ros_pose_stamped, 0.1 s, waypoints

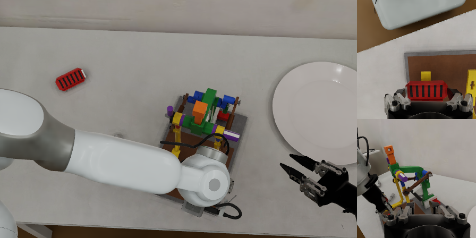R 431 -214 221, 58 72 -37, 72 -67 -17, 34. L 425 -46 70, 26 -7 -96, 27 96 0, 84. Camera 113 -1 1092, 42 3 -91, 8 -100 0
right_pose: {position: {x: 0.4311, y: -0.2138, z: 0.2211}, orientation: {x: -0.775, y: -0.288, z: -0.483, w: 0.287}}
right_gripper: {position: 0.0342}
left_pose: {position: {x: 0.4249, y: -0.0461, z: 0.0703}, orientation: {x: 0.135, y: 0.981, z: -0.019, w: 0.136}}
left_gripper: {position: 0.0837}

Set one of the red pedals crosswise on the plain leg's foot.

right_pose: {position: {x: 0.4318, y: -0.2142, z: 0.2207}, orientation: {x: -0.777, y: -0.289, z: -0.483, w: 0.284}}
right_gripper: {position: 0.0351}
left_pose: {position: {x: 0.4257, y: -0.0465, z: 0.0666}, orientation: {x: 0.134, y: 0.982, z: -0.026, w: 0.132}}
left_gripper: {position: 0.0426}
